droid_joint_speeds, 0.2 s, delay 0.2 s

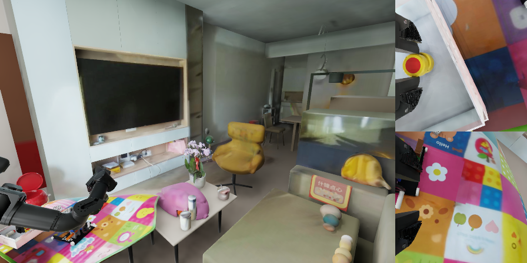R joints -55 -42 41 -91 -127 67 -56, 515 -129 239, 35 38 -86, 27 -92 -29, 46. L joints -67 77 -110 -133 -12 43 -51, 258 310 39, 0 1 -100, -95 30 0, 35. Camera -243 -1218 1021, 89 39 -24, 41 -91 0

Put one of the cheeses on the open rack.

[0.00, 0.00, 0.00, 0.00, 0.00, 0.00, 0.00, 0.44, -0.18, 0.24, 0.08, -0.33, -0.08, 0.04, -0.32, 1.00]
